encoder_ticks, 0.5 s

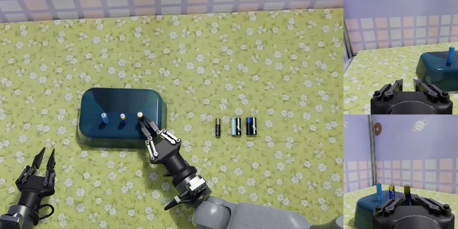R joints -32 54 -61 81 39 37 34, 514 4 94, 85 52 -3, 52 -85 0, 13. L joints 85 -54 -18 -100 -26 -1 -5, 452 247 71, 92 -21 -34, -22 -97 0, 25. Camera 150 -45 1223, 31 -2 -95, -7 -100 0
1682,2660,1351,2969,2492,2475,2436,13,3010,1430,1845,915,1748,2037,1991,25

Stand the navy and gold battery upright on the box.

1656,2666,1387,2956,2482,2470,2413,0,3010,1430,1845,915,1748,2037,1991,25
